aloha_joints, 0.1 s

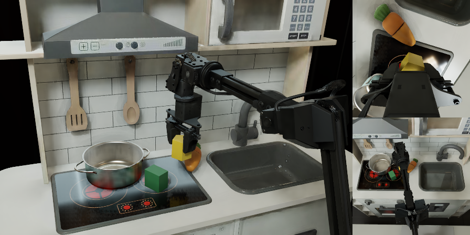R joints 8 20 -23 0 92 85, 379 53 143, 1 1 -100, -97 -23 -1, 37. Camera -187 336 455, 83 -40 -38, -42 -91 3
[0.143, 0.350, -0.400, -0.006, 1.611, 1.477, 0.73]

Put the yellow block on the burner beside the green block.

[0.198, 0.373, -0.312, -0.003, 1.516, 1.640, 0.00]
